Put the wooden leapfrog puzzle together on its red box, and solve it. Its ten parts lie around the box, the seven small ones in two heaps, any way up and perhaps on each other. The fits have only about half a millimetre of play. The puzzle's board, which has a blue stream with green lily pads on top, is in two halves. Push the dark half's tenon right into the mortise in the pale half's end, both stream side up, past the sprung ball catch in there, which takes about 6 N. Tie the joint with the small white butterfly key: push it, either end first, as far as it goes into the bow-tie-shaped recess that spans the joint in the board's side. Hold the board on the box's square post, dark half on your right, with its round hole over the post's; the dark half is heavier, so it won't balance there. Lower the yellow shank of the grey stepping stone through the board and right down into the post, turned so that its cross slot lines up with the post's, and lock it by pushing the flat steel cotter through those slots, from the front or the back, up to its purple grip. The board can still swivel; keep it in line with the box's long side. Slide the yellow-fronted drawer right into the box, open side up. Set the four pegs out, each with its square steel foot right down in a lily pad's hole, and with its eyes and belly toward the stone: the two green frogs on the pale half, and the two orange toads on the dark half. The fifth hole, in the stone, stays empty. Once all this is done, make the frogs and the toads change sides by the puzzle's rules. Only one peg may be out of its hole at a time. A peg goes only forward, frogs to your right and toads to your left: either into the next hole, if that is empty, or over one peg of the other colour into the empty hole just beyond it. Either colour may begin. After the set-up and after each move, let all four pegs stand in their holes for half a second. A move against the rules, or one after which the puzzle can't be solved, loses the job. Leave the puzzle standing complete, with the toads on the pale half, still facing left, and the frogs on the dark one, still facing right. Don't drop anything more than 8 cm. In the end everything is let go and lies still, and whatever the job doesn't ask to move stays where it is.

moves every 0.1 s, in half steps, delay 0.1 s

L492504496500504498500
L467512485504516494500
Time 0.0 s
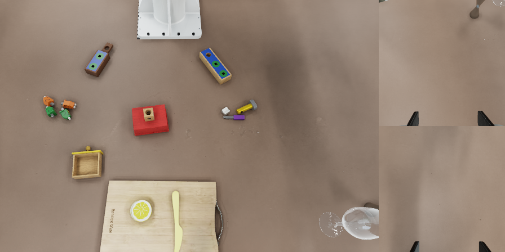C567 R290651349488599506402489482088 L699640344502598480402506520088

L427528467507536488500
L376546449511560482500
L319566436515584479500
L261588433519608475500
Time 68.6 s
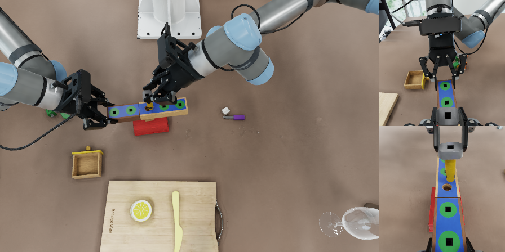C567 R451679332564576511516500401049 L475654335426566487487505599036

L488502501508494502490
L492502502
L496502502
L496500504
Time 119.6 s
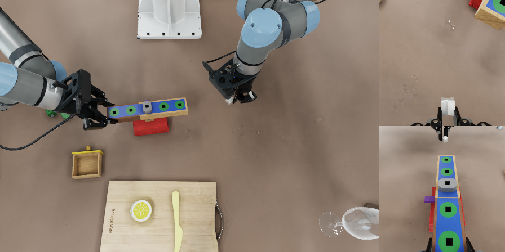C567 R451679332564576511516500401049 L543680349500600500439500580020

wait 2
L490498504500496500490
L465496512500488500490
L429492525500474500490
L390484539500460500490
L356478554500446500490
L333470569500436500490
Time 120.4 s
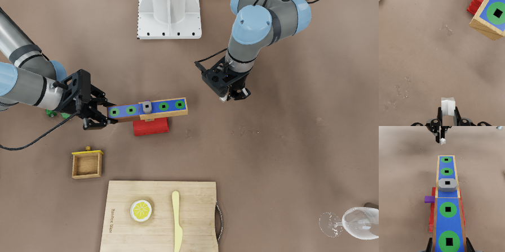C567 R451679332564576511516500401049 L536680351500600500432500574020

L324464576500432500490
L330462581500432500490
L353462574500440500490
L385468559500452500490
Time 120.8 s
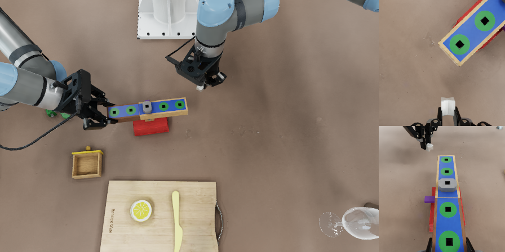C567 R451679332564576511516500401049 L513676361500600500413500550020

L424476541500468500490
L455486524500482500490
L477492513500490500490
L490496506
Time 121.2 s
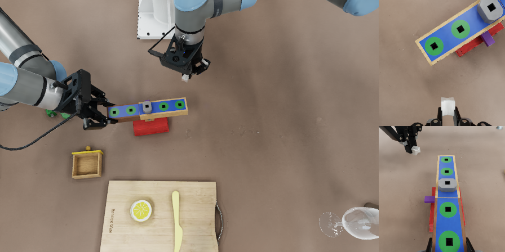C567 R451679332564576511516500401049 L505673366500600500408500538020

L494496502
L496498500
hold
hold
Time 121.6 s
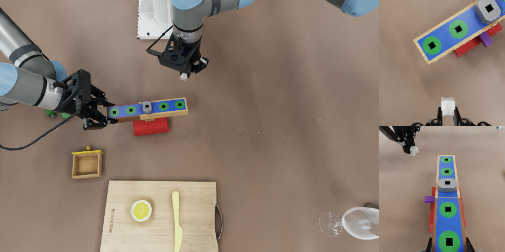C567 R451679332564576511516500401049 L504673366500600500407500537020

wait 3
L490504494500496500490
L463512480500486502490
L422522461500470502490
L379530439500452502490
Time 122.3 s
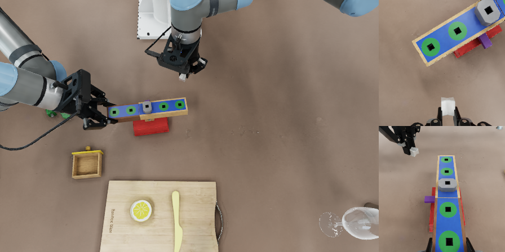C567 R451679332564576511516500401049 L502673365500600500406500535020

L343532423500436502490
L322530414500426502490
L320522416500424502490
L337514425500430502490
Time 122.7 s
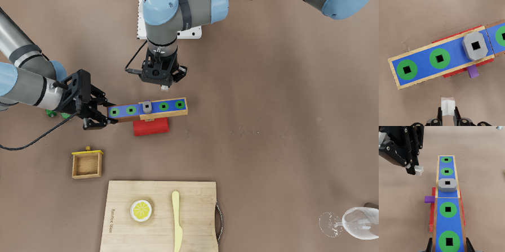C567 R451679332564576511516500401049 L485678357499600500401499512020

L372506442500446502490
L416500462500464500490
L451498478500478500490
L475498487500488500490
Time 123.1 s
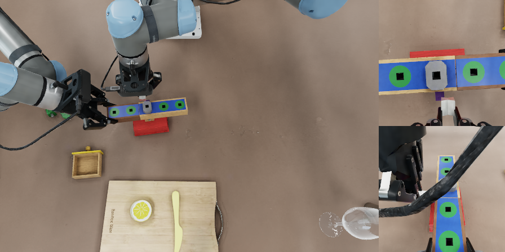C567 R451679332564576511516500401049 L469679350499600500401499488020

L488498491
L494498494
L498498496
hold
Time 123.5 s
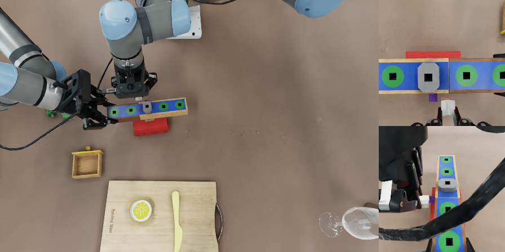C567 R451679332564576511516500401049 L466679349499600500401499484020

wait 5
L500500500
L500500498
L502502494
L502502492
L502502492
L502502492
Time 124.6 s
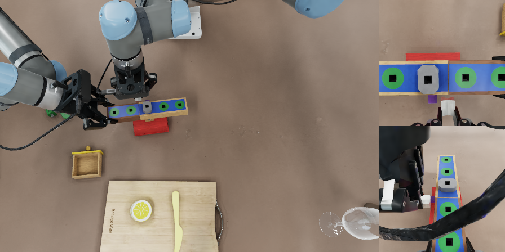C567 R451679332564576511516500401049 L466679348499600499401499484020

L500500492
L500500492
L500500492498500502490
L500500492
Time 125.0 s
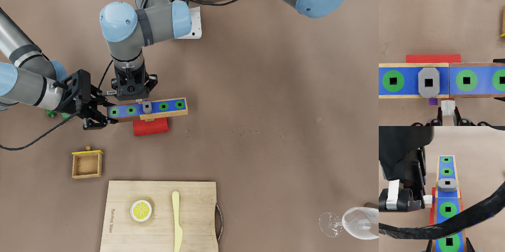C567 R451679332564576511516500401049 L467679347499600499401499484020

L500500494
L500500496
L502502496
L502502496
